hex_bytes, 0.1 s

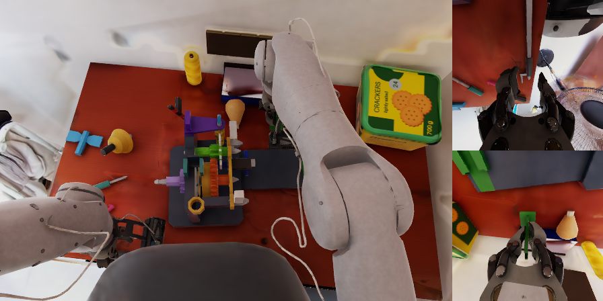R 130 774 398, 9 100 2, -99 9 8, 5. L -246 800 74, 0 99 -11, -3 -11 -99, 36. Camera 852, 0 93 37, 100 0 0

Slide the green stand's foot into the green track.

8357D07958D97BE7D0FFF800800800800800800B18
